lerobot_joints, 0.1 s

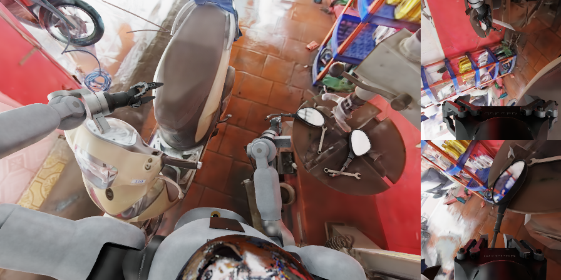R joints -63 91 17 99 55 9 57, 585 -252 64, 75 -40 -53, -65 -31 -69, 29. L joints 82 39 -6 -109 18 -20 -37, 508 270 329, 60 -70 -40, 0 49 -87, 102. Camera 95 34 962, 36 4 -93, 12 -99 0
{"right_j1.pos": -63.4, "right_j2.pos": 91.4, "right_j3.pos": 17.2, "right_j4.pos": 99.1, "right_j5.pos": 55.5, "right_j6.pos": 8.7, "right_j7.pos": 57.3, "right_grip.pos": 29, "left_j1.pos": 82.1, "left_j2.pos": 38.6, "left_j3.pos": -6.5, "left_j4.pos": -108.6, "left_j5.pos": 18.1, "left_j6.pos": -19.8, "left_j7.pos": -37.1, "left_grip.pos": 100}

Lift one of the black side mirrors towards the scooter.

{"right_j1.pos": -59.1, "right_j2.pos": 91.1, "right_j3.pos": 12.0, "right_j4.pos": 96.1, "right_j5.pos": 58.1, "right_j6.pos": 18.1, "right_j7.pos": 64.9, "right_grip.pos": 29, "left_j1.pos": 82.1, "left_j2.pos": 38.6, "left_j3.pos": -6.5, "left_j4.pos": -108.6, "left_j5.pos": 18.1, "left_j6.pos": -19.8, "left_j7.pos": -37.1, "left_grip.pos": 100}
